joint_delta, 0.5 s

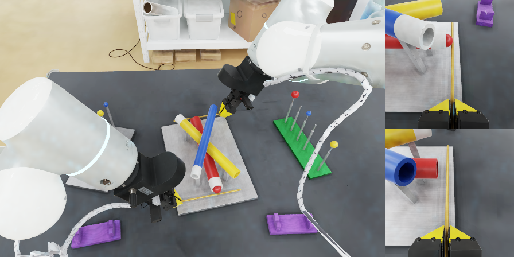R joints 16 -61 -4 76 -13 36 -75, 729 -75 33, -10 48 -87, 98 20 -1, 3. L joints 7 -40 0 119 48 67 42, 454 62 38, 8 -48 -87, -98 -18 1, 4. Camera 183 23 592, 66 -1 -75, -2 -100 -1

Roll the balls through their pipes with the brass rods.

R500500500500500500500497 L491522489508487483499496
